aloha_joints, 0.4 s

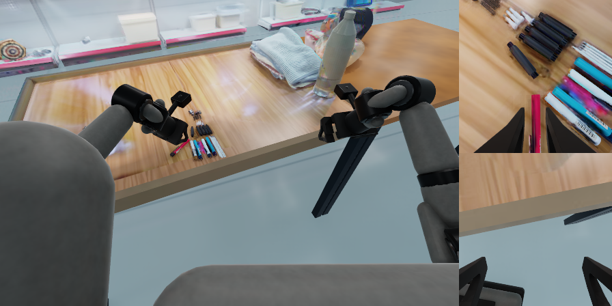R joints -11 28 5 -119 53 89 19, 553 -246 74, 50 9 -86, 19 -98 1, 89. L joints -22 42 -18 -108 33 65 -17, 588 204 33, 47 -29 -84, -52 -85 1, 19. Torso joints 485. Base. Camera 64 61 504, 70 0 -72, 0 -100 0
[-0.382, 0.728, -0.309, -1.882, 0.574, 1.133, -0.305, 0.21, -0.198, 0.490, 0.085, -2.070, 0.932, 1.559, 0.338, 0.99, 0.485, 0.000, 0.000, 0.000]

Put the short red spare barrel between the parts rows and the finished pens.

[-0.357, 0.728, -0.310, -1.882, 0.571, 1.120, -0.288, 0.22, -0.198, 0.490, 0.085, -2.070, 0.932, 1.559, 0.338, 0.99, 0.485, 0.000, 0.000, 0.000]
